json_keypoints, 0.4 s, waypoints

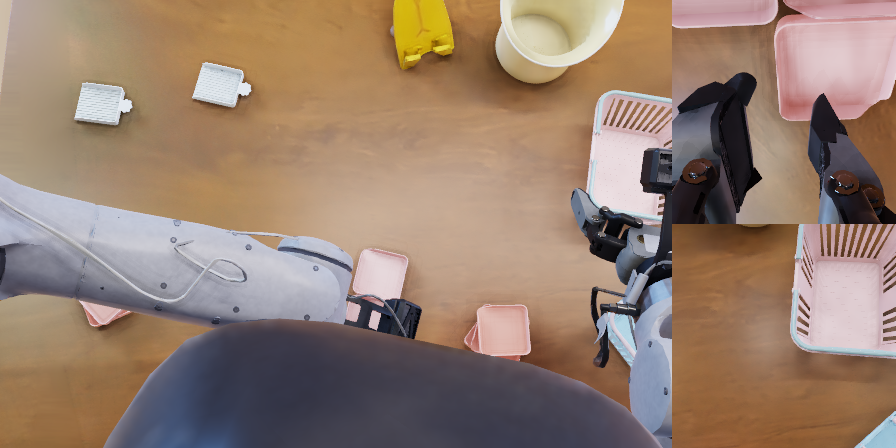R 456 -232 226, 81 15 -57, 15 -99 -4, 121. L 265 69 38, 0 0 -100, -100 2 0, 24. Camera 171 13 1010, 23 6 -97, 24 -97 0
{"right": {"points": [359.5, -249.6, 294.9, 445.9, -162.7, 229.2, 466.6, -301.6, 223.0]}, "left": {"points": [265.5, 68.6, 157.5, 243.1, 69.3, 37.6, 286.9, 68.3, 37.4]}}

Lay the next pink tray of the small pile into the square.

{"left": {"points": [272.9, 228.0, 187.1, 252.0, 235.5, 67.1, 293.4, 220.5, 67.0]}}
